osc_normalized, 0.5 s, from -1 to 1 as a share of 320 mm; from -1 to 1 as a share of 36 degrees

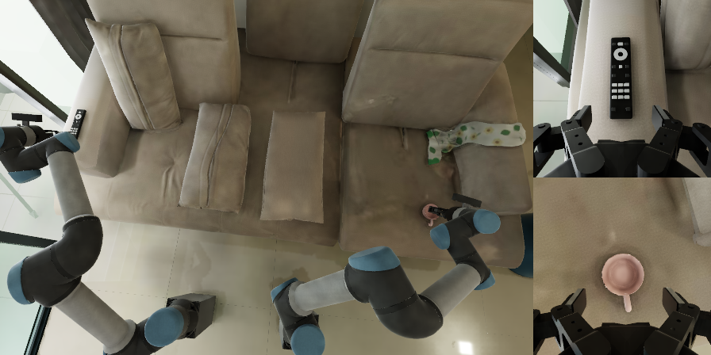R 520 -794 106, 30 -7 -95, -23 -97 0, 85. L 665 809 248, 52 0 -86, 1 -100 0, 68. Camera 198 -88 1300, 32 3 -95, 10 -100 0

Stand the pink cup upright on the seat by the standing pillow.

[0.020, -0.003, -0.062, 0.000, 0.000, 0.000, -1.00, 0.000, 0.000, 0.000, 0.000, 0.000, 0.000, -0.61]
